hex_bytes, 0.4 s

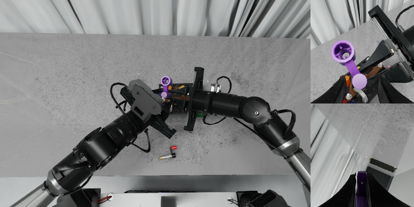R 49 527 235, -79 49 38, -16 44 -89, 11. L 25 491 213, 61 39 69, 74 5 -67, 38. Camera 740, 0 93 37, 100 0 0

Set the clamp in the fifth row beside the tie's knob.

8098007FC800800800FFF7FC7F180180A7F8813FFF
